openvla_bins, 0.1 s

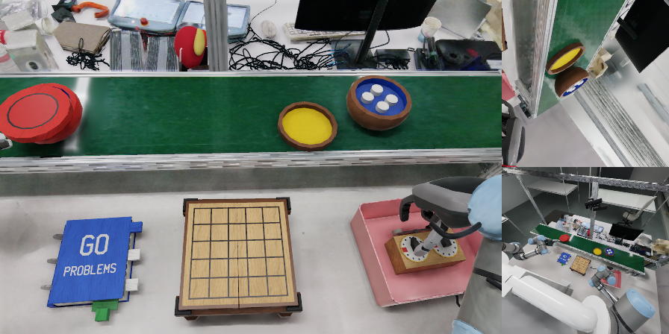R 353 144 693, -40 68 62, 7 -64 76, 77, tips -32 86 208, -28 176 208, -24 122 123, -45 121 109, -64 116 91. L -455 -48 589, 59 -72 37, -34 19 92, 31, tips 40 106 196, 36 152 198, 26 121 120, 47 120 105, 66 113 87. Camera 623, 5 -53 -85

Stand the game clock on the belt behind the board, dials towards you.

143 128 130 143 140 105 255 128 126 128 129 130 128 128 128 128 128 128 128 128 128 128 128 131 136 127 130 98 79 128 128 128 128 128 128 128 128 128 128 128 128 128 128 128
